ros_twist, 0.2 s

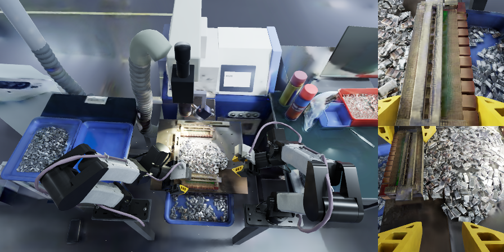R 172 -146 67, 6 80 -60, 100 -8 -1, 36. L 119 48 24, 2 -78 -63, -100 1 -4, 62. Camera -187 22 871, 55 2 -83, 4 -100 0

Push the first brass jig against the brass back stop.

right_twist: {linear: {x: -0.142, y: 0.005, z: -0.023}, angular: {x: -0.06, y: -0.04, z: 0.13}}
right_gripper: {position: 0.042}
left_twist: {linear: {x: 0.002, y: 0.002, z: -0.001}, angular: {x: 0.01, y: -0.01, z: 0.01}}
left_gripper: {position: 0.078}
